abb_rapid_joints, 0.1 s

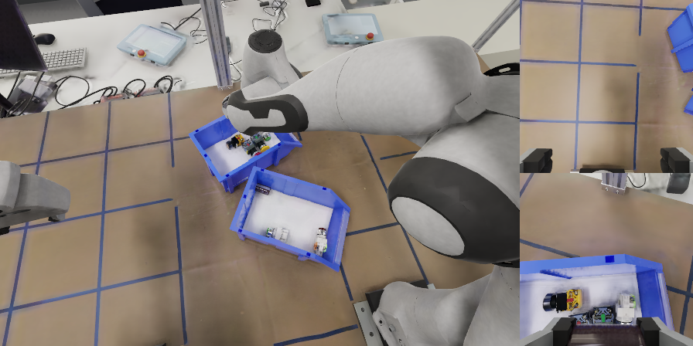R joints 35 34 -12 -101 8 147 47, 643 -81 190, 21 6 -98, 30 -95 1, 42. L joints 1 -41 1 -154 -1 112 45, 328 373 387, 0 -2 -100, 3 -100 2, 78. Camera 152 9 799, 40 -9 -91, -21 -98 0
T_ROB_R: MoveAbsJ [35.4,34.3,-11.8,-101.3,8.0,147.3,47.4], vmax, fine, tool0;
T_ROB_R: g_MoveTo 42.3;
T_ROB_L: MoveAbsJ [0.6,-41.3,0.8,-153.6,-0.7,112.2,44.6], vmax, fine, tool0;
T_ROB_L: g_MoveTo 78.0;

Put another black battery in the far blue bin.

T_ROB_R: MoveAbsJ [32.2,39.7,-9.7,-94.5,8.7,146.2,43.3], vmax, fine, tool0;
T_ROB_R: g_MoveTo 0.0;
